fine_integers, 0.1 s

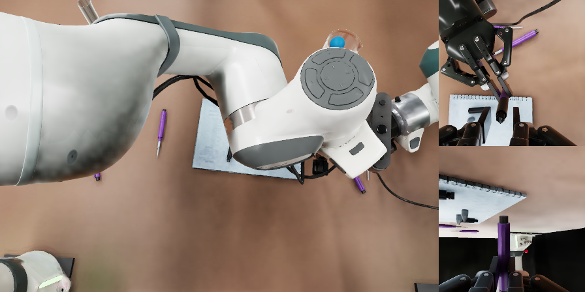R 337 -147 107, -41 86 -31, -90 -43 0, 14. L 322 -116 179, 13 -28 -95, -99 5 -15, 28. Camera 111 90 748, 33 2 -94, 6 -100 0
33694,-14683,10701,-18066,11440,13109,1353,32162,-11599,17859,20446,-22073,4573,2837

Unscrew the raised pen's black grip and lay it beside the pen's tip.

33691,-14687,10691,-18058,11423,13125,2,32352,-11940,17039,20445,-22089,4619,2835
